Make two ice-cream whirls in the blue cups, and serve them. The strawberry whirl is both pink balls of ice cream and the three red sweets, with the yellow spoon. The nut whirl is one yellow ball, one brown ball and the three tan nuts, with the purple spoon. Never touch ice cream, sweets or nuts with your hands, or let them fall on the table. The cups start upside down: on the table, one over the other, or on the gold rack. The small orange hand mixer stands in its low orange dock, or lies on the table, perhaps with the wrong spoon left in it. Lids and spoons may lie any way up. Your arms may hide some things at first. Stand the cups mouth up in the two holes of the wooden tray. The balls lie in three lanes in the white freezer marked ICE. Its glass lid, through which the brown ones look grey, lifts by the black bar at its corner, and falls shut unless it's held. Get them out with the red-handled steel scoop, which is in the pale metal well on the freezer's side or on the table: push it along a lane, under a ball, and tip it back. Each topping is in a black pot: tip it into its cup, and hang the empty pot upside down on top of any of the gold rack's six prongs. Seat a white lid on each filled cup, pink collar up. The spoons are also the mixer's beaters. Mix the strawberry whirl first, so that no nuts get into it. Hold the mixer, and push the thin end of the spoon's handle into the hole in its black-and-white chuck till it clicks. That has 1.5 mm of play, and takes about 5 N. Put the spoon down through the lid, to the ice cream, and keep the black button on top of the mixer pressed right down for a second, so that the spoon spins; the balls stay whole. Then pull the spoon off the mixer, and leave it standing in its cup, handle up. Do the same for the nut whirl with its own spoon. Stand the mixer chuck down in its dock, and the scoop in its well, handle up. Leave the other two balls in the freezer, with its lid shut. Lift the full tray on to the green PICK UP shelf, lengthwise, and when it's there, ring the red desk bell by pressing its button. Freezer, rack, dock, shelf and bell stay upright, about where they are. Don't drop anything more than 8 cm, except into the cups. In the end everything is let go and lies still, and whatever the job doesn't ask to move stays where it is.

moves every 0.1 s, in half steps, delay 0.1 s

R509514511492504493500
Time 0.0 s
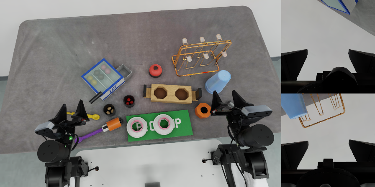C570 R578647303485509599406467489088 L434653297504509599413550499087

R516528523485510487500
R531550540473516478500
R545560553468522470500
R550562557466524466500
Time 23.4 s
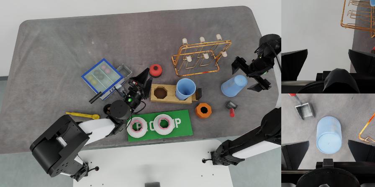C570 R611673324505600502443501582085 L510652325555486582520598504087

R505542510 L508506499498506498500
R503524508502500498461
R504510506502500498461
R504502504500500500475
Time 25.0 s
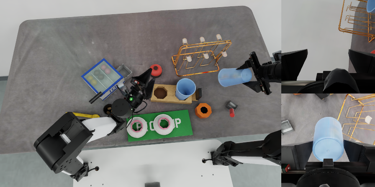C570 R601657323467587537456451575064 L512653325558486580521598502087

R398434531555484552490
R380444532551474548490
R370454527547468543490
R365468517538462535490
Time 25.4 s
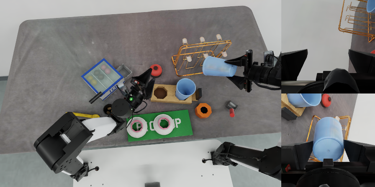C570 R582650328439559553469421552064 L512653325559486580521598502087

R365474509534462528490
R367482515532462524490
R368486525532462524490
R376488530533464522490
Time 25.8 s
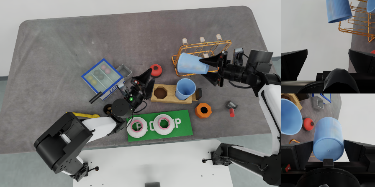C570 R556650331419538545474408530064 L512653325559486580521598502087

R382488526531466520490
R409486518527474516490
R433486510521480511490
R466484504514488507490
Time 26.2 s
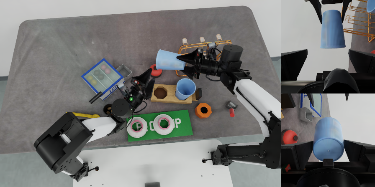C570 R536652336409524534479403513064 L512653325559486580521598502087

R484484499510492505490
R494484498508494505490
R494486496506494502490
R494486494506496502490
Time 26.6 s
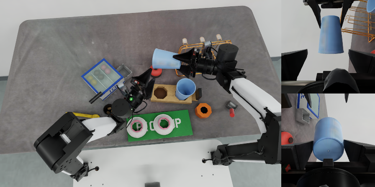C570 R534651337408522532481402510064 L512653325559486580521598502087

R494486494506496502490
R496490496506496502490
R498496498
hold
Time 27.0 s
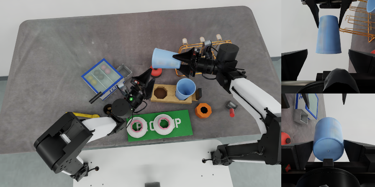C570 R533650337407520531482402508064 L512653325559486580521598502087

hold
hold
L511496517
L520494533500502500500
L527494546
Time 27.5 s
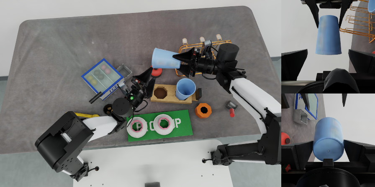C570 R533650337407520531482402507064 L513653327559485580521598502087

L529496546498504502500
L522500530
L520502525
L522500526
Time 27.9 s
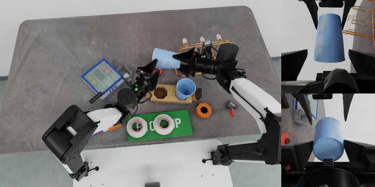C570 R533650337407520531482402507064 L518652335560486579521598502087

L520498525
L513500519
L511500517
L511500515
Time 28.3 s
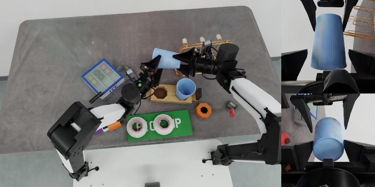C570 R533650337407520531482402507064 L521651339560486579521598501087

L511500515
L509502513
L509500515
L511500515
